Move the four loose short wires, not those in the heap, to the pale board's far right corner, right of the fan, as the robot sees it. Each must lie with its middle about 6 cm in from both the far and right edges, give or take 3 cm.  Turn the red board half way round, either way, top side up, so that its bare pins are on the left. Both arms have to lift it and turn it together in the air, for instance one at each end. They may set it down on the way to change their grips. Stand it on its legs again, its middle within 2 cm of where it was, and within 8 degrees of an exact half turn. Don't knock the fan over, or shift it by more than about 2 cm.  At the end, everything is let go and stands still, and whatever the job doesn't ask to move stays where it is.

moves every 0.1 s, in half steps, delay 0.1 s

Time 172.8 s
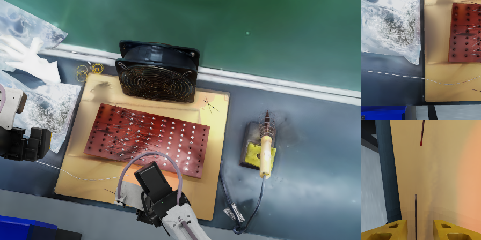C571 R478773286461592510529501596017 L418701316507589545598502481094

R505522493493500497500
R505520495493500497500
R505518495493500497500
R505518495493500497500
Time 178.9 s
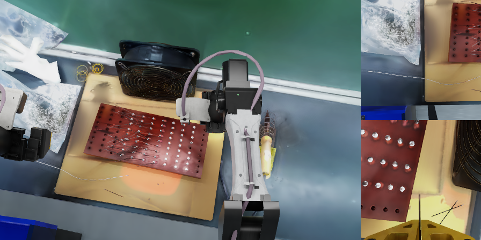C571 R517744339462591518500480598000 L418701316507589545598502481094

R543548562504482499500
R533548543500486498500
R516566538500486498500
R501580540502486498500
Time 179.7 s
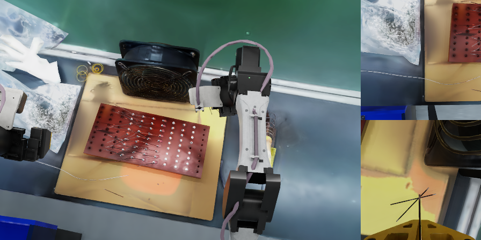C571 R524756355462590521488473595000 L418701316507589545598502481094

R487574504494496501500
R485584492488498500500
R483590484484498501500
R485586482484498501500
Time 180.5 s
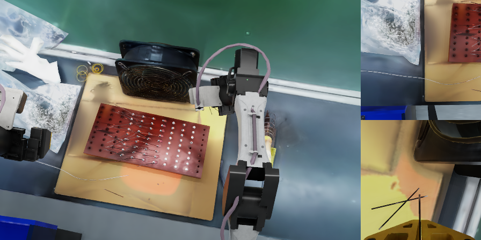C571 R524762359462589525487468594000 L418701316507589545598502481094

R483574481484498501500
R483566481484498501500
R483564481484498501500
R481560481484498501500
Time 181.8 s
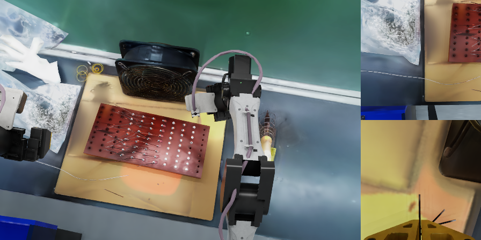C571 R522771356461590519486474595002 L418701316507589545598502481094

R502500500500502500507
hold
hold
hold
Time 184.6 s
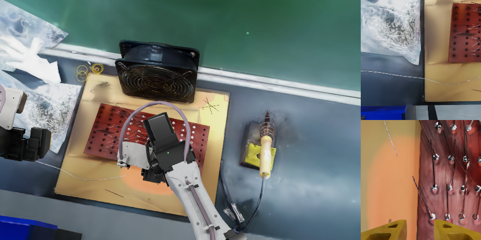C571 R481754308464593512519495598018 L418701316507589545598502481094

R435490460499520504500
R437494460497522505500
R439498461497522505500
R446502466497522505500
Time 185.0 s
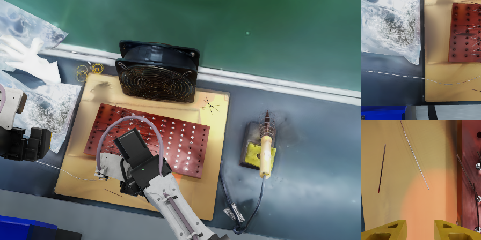C571 R468757300464593511525498597018 L418701316507589545598502481094

R464500478498520502500
R477510485498518502500
R484520490498516500500
R488526488496514501500
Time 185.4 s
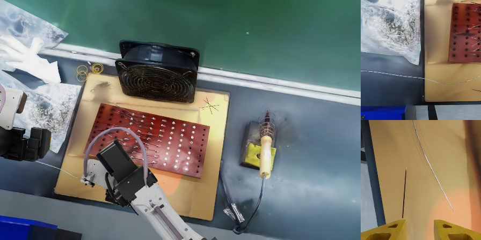C571 R461759296464592513533500595018 L418701316507589545598502481094

R490526489496512501500
R492522491496510499500
R493518493496508499500
R491516495498506500500
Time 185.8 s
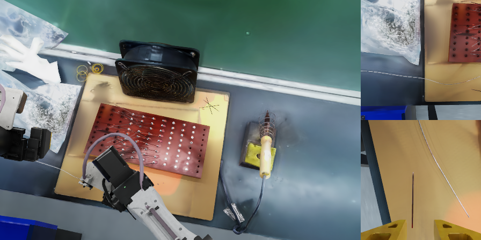C571 R460763294464593512538502593018 L418701316507589545598502481094

R493514495
R495516495498506500500
R495514495
R495508497
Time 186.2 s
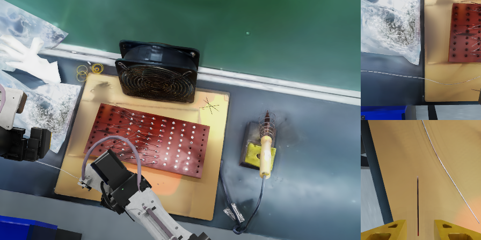C571 R458765293464593512540504592018 L418701316507589545598502481094

hold
hold
hold
hold
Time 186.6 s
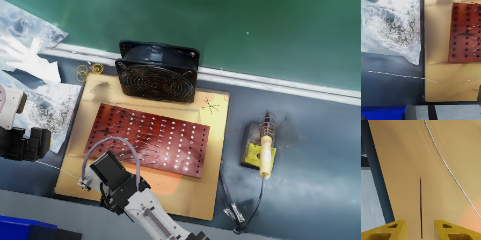C571 R458766292464593512541504591018 L418701316507589545598502481094

R500516502
R500528500
R503536495
R503532493497498496500
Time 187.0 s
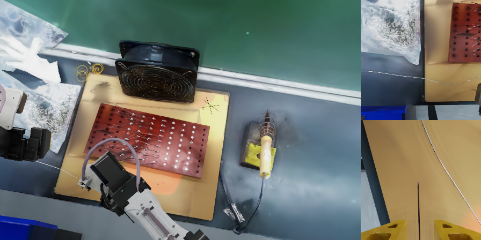C571 R458769293464592513541504591018 L418701316507589545598502481094

R501524496
R500518498
R502518498
R502518498500496500500
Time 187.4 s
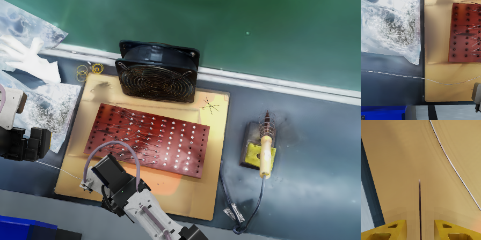C571 R458773292465593512541504591018 L418701316506589545598502481094

R502520498
R502514498
R503512495
R505512493
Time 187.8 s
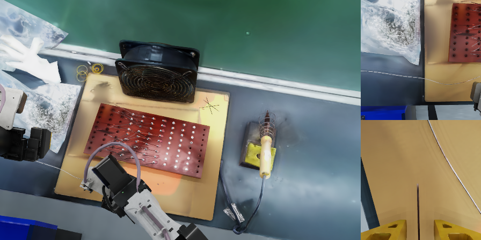C571 R457774293464592513541503591018 L418701316506589545598502481094

R505512493
R505512493
R505512493
R505512493
R505512493
R505512495
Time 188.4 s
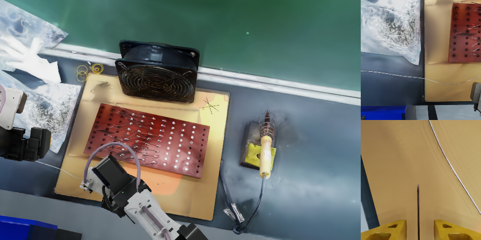C571 R457774293464592513540503591018 L418701316506589545598502481094

R505512493
R505512493
R505512493
R505512493
R505512493
R505512493498500498482
R505512493498500498482
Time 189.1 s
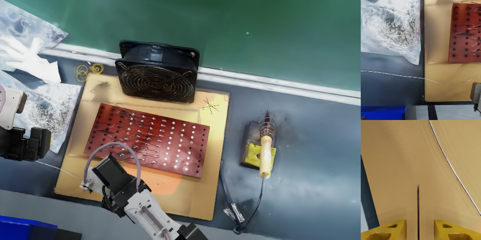C571 R457774293463592513540503592011 L418701316506589545598502481094

R507512493
R509512492
R507512493
R509512492
R509492494
R511472494
R517440505
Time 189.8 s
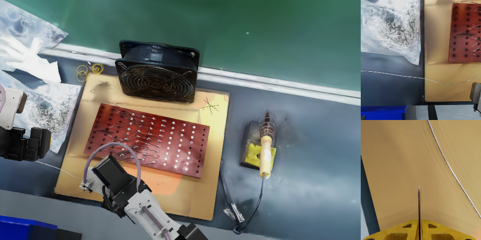C571 R457774293463592513540503592001 L418701316506589545598502481094

R525410516
R509412529507500507500
R491418542514502514500
R480426540517500516500
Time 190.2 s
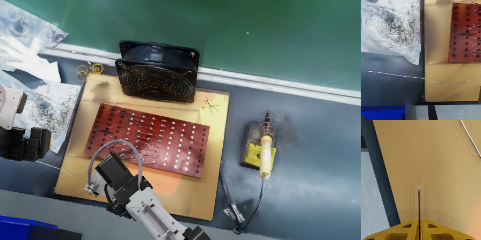C571 R463771289471595505539507592001 L418701316506589545598502481094

R483434531514502514500
R483436531515502516500
R483436533515502516500
R484444529512502512500
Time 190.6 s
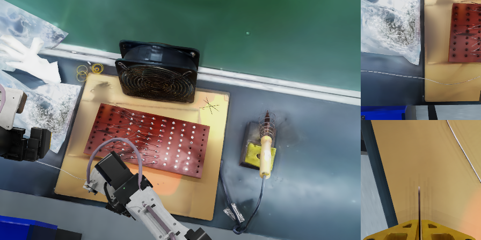C571 R462768291469595508539506592001 L418701316506589545598502481094

R491466518508500509500
R497490505
hold
R502504498
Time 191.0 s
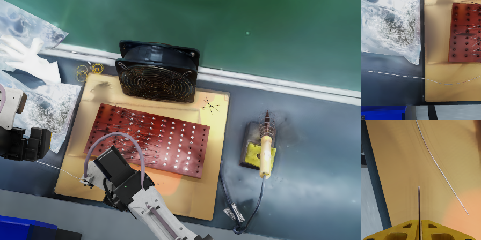C571 R460763294464593512539503592001 L418701316506589545598502481094

R502504498
R502504498
R502504498
R502504498
R502504498
R502504498
R502504498
R502504498
R508492501496510501500
R515482504495520505500
R537468514491532510500
R558460521490542514500
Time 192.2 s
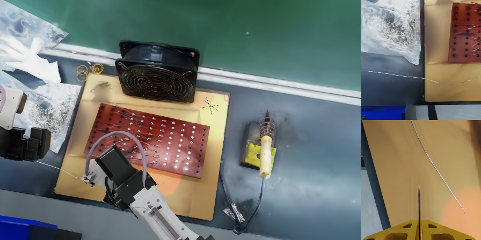C571 R461761295463592513543504590001 L418701316506589545598502481094

R551472516490536512500
R555480515489532510500
R559488517487528510500
R573486523487530510500
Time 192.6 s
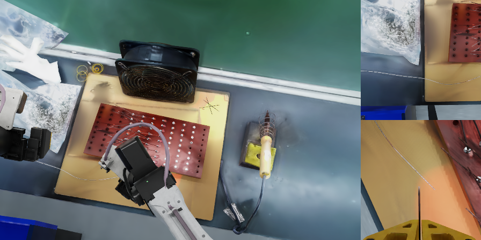C571 R470755300460590519559509580001 L418701316506589545598502481094

R549490514491522508500
R545490515491520510500
R554492518491520510500
R571490527489526510500
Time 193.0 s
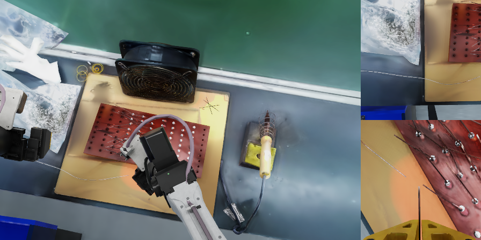C571 R480752305458588522568514571001 L418701316506589545598502481094

R551492516493518507500
R544490521493518509500
R549486528494518511500
R563482540494524513500
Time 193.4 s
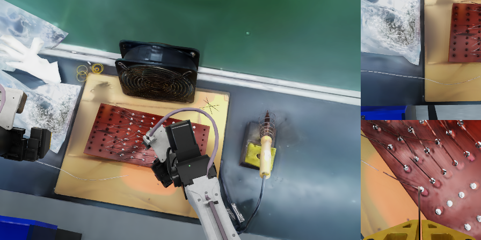C571 R490752309458587524576520562001 L418701316506589545598502481094

R542482536498516511500
R537482543498516511500
R542488546494518511500
R558492559492522511500
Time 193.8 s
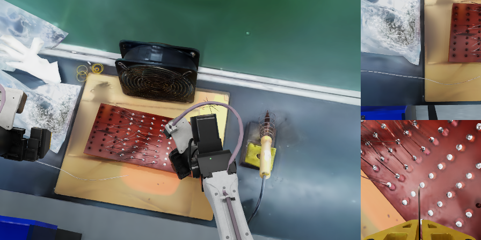C571 R500749314457586528582524552001 L418701316506589545598502481094

R542498544491516510500
R538500548491518510500
R539498554490520512500
R552498569490526512500
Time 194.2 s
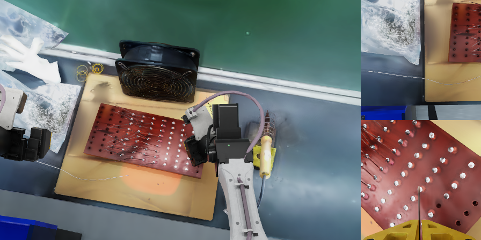C571 R509747321456585531586529543001 L418701316506589545598502481094

R537502553491520510500
R531506556489522510500
R531508564488524512500
R539510579486530512500
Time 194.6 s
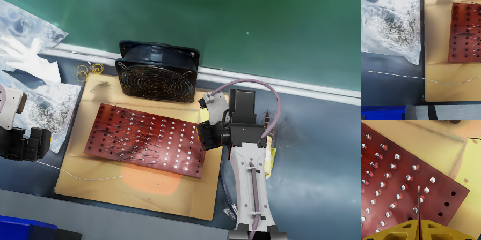C571 R516746330457584534589533531001 L418701316506589545598502481094

R536522581484534513500
R526530585484536513500
R517534576484536513500
R511552567484536513500
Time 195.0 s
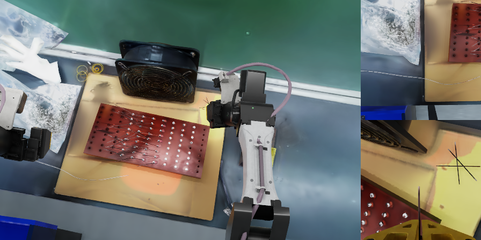C571 R521748343458583536591539515001 L418701316506589545598502481094

R506564564484538511500
R506572562484538511500
R503556542485528507500
R500554526488522504500
